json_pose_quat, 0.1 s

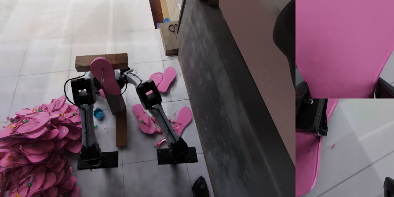R 519 147 106, 18 61 -77, 89 -43 -13, 97. L 495 255 69, -2 -3 -100, 84 -54 -1, 72. Camera -112 -48 1089, 46 -3 -89, -6 -100 0
{"right": {"position": [0.519, 0.147, 0.106], "rotation": [0.230, -0.809, -0.481, -0.248], "gripper": 0.097}, "left": {"position": [0.495, 0.255, 0.069], "rotation": [0.005, 0.877, 0.481, -0.017], "gripper": 0.072}}

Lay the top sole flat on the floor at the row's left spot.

{"right": {"position": [0.531, 0.115, 0.103], "rotation": [0.195, -0.877, -0.372, -0.232], "gripper": 0.098}, "left": {"position": [0.501, 0.256, 0.066], "rotation": [0.001, 0.934, 0.358, -0.012], "gripper": 0.040}}
